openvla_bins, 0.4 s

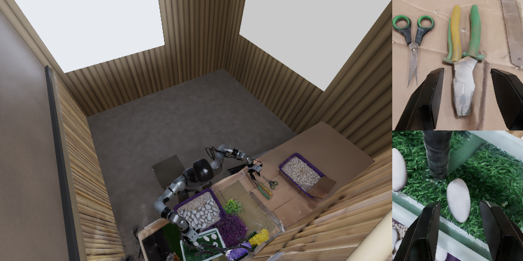R -12 683 1113, 46 84 27, -67 53 -51, 36. L 475 367 1422, 48 87 9, -80 47 -37, 46. Camera 1433, 0 -60 -80

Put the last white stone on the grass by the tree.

125 115 119 131 129 122 112 128 128 128 128 128 128 142
